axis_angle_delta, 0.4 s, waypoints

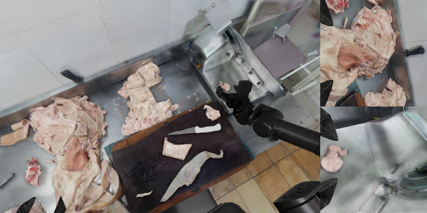R 506 -497 75, 77 -34 -54, -41 -91 0, 72. L 376 424 179, 75 -35 -57, -42 -91 2, 95. Camera 227 33 964, 34 -16 -93, -43 -90 0

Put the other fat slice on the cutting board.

right position: 1.0 -0.2 -2.0; rotation: 0.09 0.53 0.85 0.2; gripper: 7.2
